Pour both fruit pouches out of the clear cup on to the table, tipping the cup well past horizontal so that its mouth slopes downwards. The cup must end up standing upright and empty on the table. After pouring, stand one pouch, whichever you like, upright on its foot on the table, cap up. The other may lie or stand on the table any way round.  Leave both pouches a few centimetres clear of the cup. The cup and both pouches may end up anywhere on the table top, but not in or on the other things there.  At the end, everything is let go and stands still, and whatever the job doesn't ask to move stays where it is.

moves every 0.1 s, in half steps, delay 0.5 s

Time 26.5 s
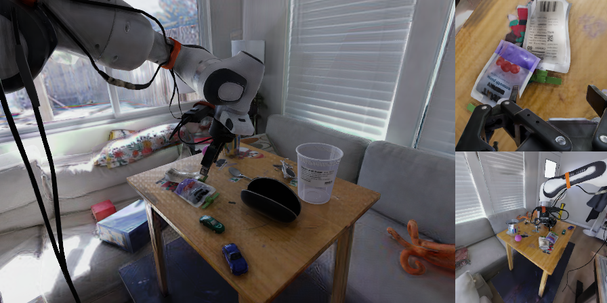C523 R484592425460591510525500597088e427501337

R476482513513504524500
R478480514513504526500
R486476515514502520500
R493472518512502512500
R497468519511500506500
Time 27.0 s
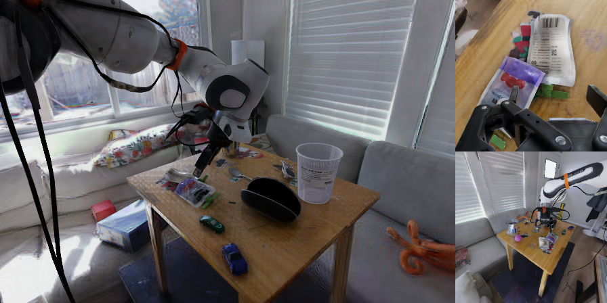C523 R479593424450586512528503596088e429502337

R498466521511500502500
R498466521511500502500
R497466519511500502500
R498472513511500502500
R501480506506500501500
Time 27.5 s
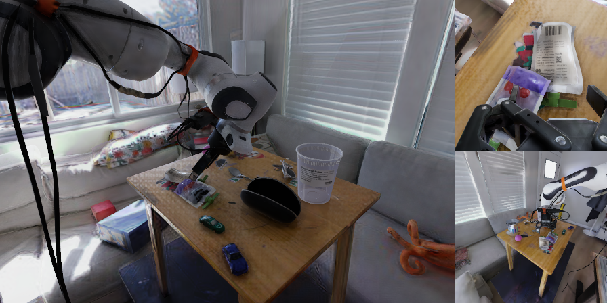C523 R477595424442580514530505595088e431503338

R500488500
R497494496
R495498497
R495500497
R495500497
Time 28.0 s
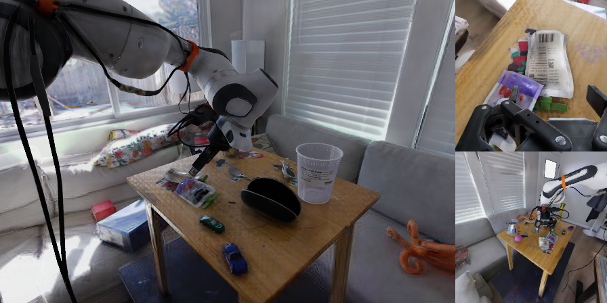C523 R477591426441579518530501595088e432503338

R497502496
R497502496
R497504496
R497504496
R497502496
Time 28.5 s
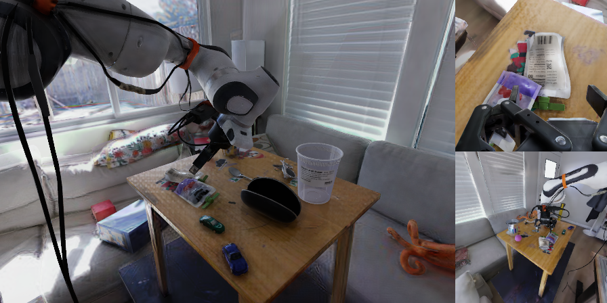C523 R477590426441579518530500596088e431503337

hold
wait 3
R502502502
R502502502
R491504506
R477508510
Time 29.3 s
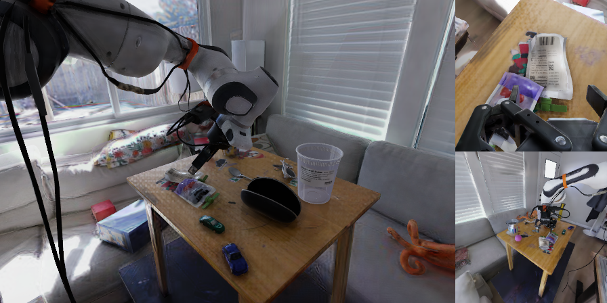C523 R476590426441579518530501596088e431503337

R451512521
R428516529
R413524534
R410530532
R427538523
R448544516500506498500
R471544509500506500500
R485544505500506500500
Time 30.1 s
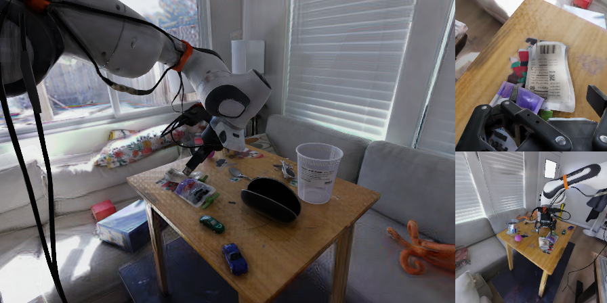C523 R468593429440578518528500596088e429502336

R493536505
R496530509
R496520511
R496514513
R499506514
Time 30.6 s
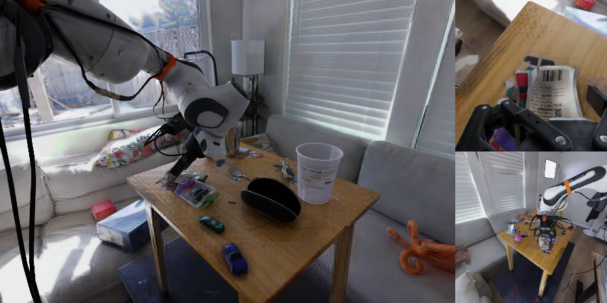C523 R458601431441579518530501595088e425500336

R499500514
R499496516502498500460
R499492516502498500460
R499492514502498500460
R498496513500498500460
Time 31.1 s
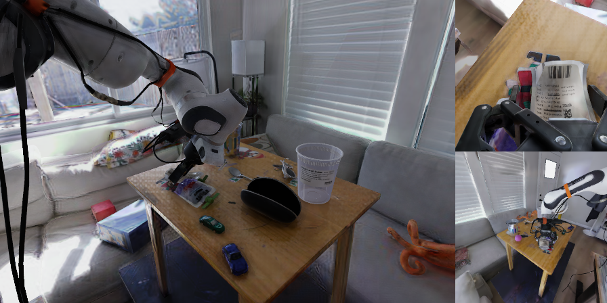C523 R458604430441579518531501595088e425500336

R496498511500498500460
R496500511500498500460
R486498513500498500460
R477496516500498500460
R456492524
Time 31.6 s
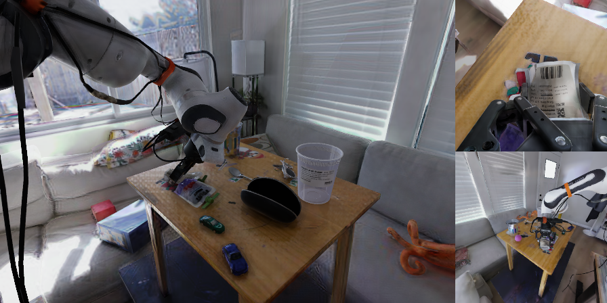C523 R458603431442579519531500595061e425500336

R440488529
R428484531
R428480529
R447482522
R458462518
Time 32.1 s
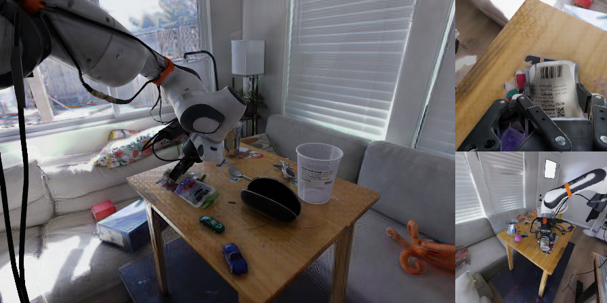C523 R456603432441579519530500595061e424500336

R464444515
R470438514
R472436511
R477454506
R485470505
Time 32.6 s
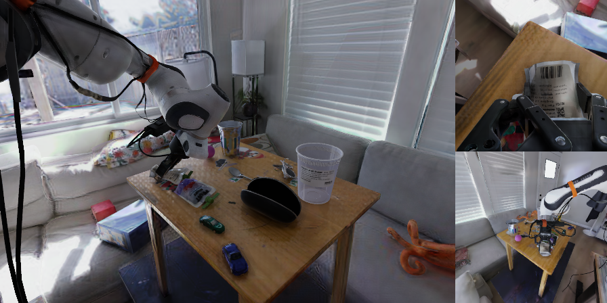C523 R445601436441579518529500596061e420498335

R489484504
R491490504497502505490
R491492504497502505490
R491492506
R493492505
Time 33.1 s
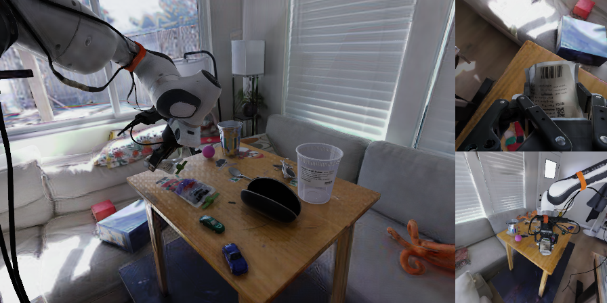C523 R442592437443580519530498595061e416496332

R495492507
R499494506
R501494506
R503496506
R503498504
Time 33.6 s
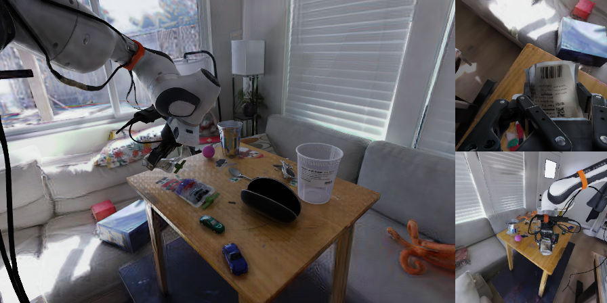C523 R441592437442579519531500595061e416496332

hold
hold
hold
hold
hold
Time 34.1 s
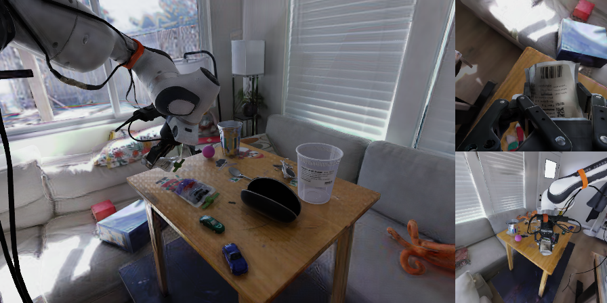C523 R440591438441579519531500595061e416496332

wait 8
R502496500499500492490
R502494498496500487490
R506490497493500471490
R511488494488500455490
R515486491486500446490
R513482492487500441490
R516482489487500441490
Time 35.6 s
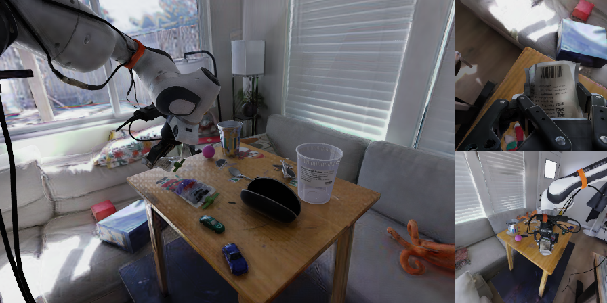C523 R440591438442579519531500595061e415496332

R520488486487500441490
R525494483490500443490
R527498483490500443490
R529500481490500443490
R527500481489500441490
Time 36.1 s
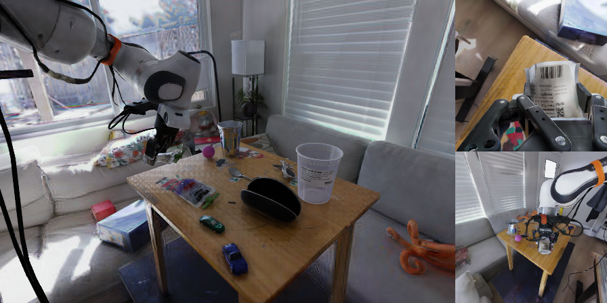C523 R442588439465593510530501595061e411495330

R527500483489498441490
R528500485490498443490
R528502487490496443490
R528502487490496445490
R526504489490494445490
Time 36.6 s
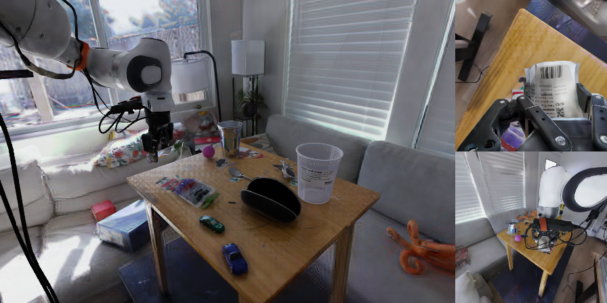C523 R447587438497600501530500595061e407494328

R526508489488494445490
R525510489486494446490
R523512492486496446490
R521514494484496446490
R520514496484494446490
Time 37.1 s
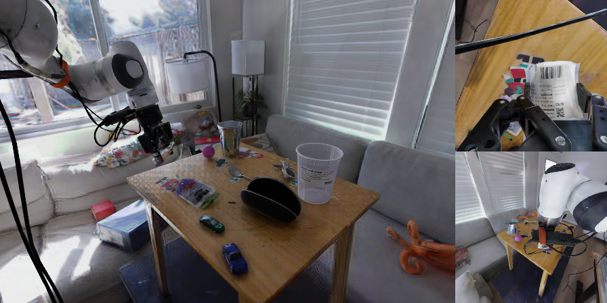C523 R452587437531595492530498595061e405494329

R518516499484494448490
R516516501484494448490
R514524501486494454490
R511532504489492461490
R505536507491492475490
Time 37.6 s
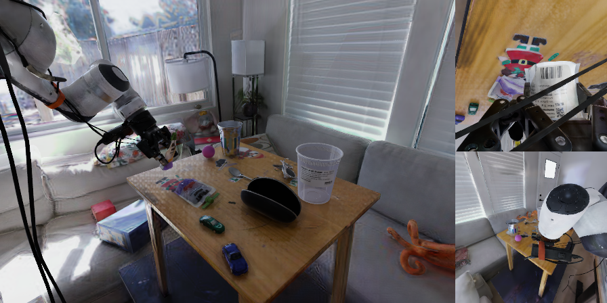C523 R457589435561578484530497595061e405495334

R503536508495492485490
R501526506496492491490
R499516504497492494490
R497510505497492496490
R496510503497492496490
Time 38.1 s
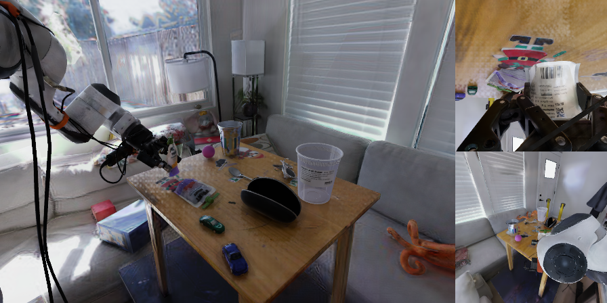C523 R460594434579558478529496596061e407498342

R496510503497492496490
R494508503498492498490
R494508503498492498528
R494508503498492498528
R494506503498494498528
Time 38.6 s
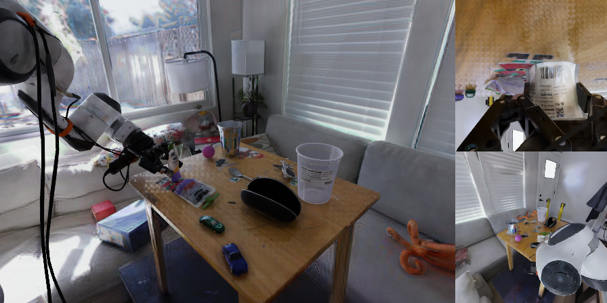C523 R461597434580556478529496596061e408500345

R496504503498494498520
R489490504500496500511
R481478506
R463458509
R447438512
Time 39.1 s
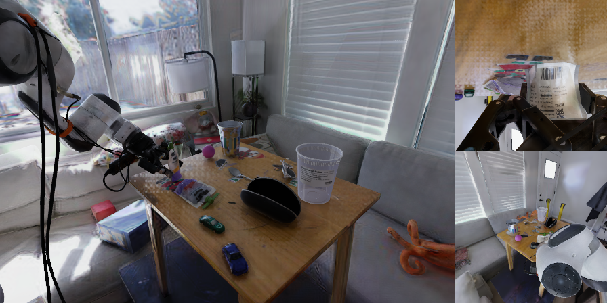C523 R461597435581555479527497596077e408500345

R435420512
R426414509
R436426504497504505500
R447440501495504507500
R469464496495504507500
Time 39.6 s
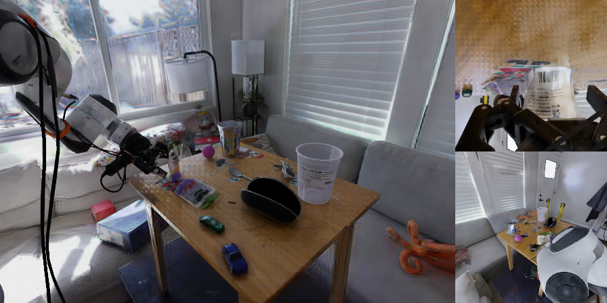C523 R457596436582554481525496597088e407500345

R484480493495506507500
R492488491493506507500
R494492491493506507500
R492492491496504509500
R493494493496504509500
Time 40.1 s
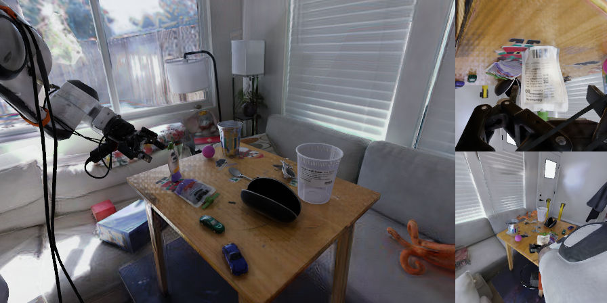C523 R446584440584552483523494597088e404499343

R495492495495504507500
R499492496
R500496498
hold
hold
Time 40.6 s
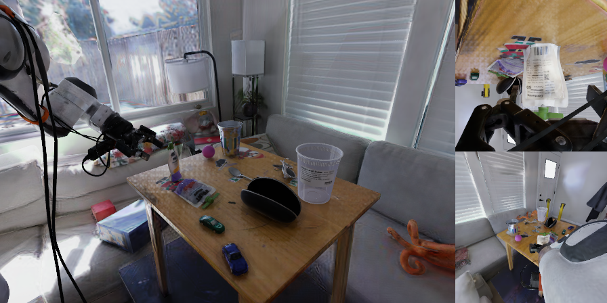C523 R445583439583553481525495597088e403499343

hold
hold
hold
hold
hold
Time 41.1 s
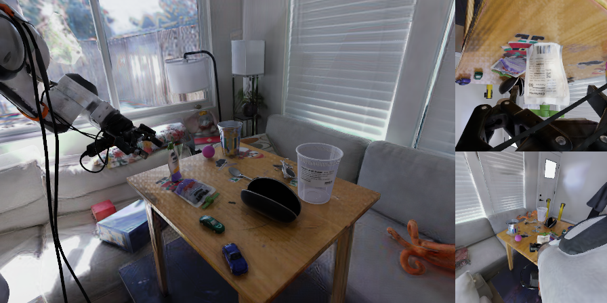C523 R445582439581555479526497596088e403499343

hold
hold
hold
hold
hold
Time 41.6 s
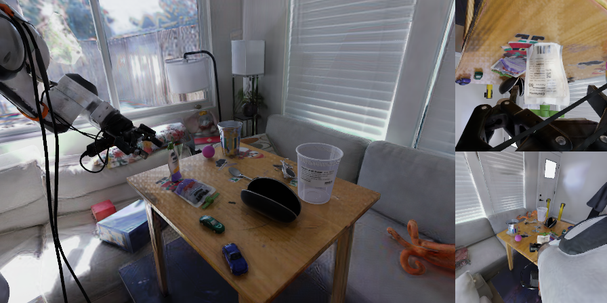C523 R445582439581554479526497596088e403499343

hold
hold
hold
hold
hold
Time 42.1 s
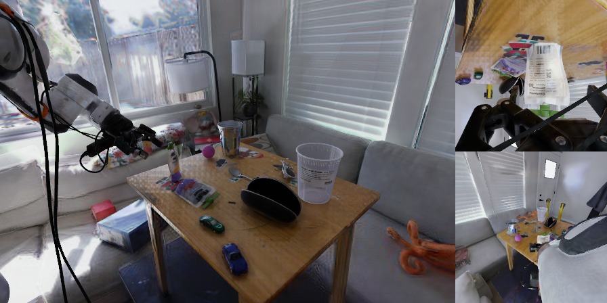C523 R445582439581554479526498596088e403499343

done
